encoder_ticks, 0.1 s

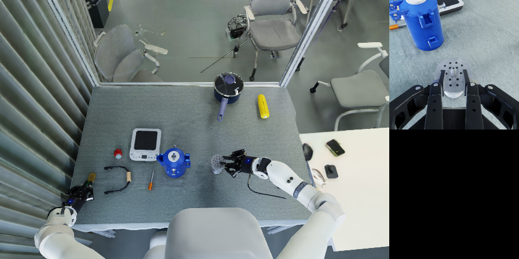R joints -51 -44 80 -79 33 -22 12, 459 -147 140, 40 69 -61, 87 -50 0, 29. L joints -36 47 -114 -35 10 -23 39, 403 503 20, 85 -15 -50, 17 99 0, 20. Camera 45 15 1211, 48 -3 -88, -3 -100 1
1464,1550,2956,1146,2421,1796,2181,29,1641,2579,752,1645,2162,1792,2495,20

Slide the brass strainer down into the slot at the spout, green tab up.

1464,1550,2956,1146,2421,1796,2181,29,1597,2637,750,1536,2167,1834,2459,0
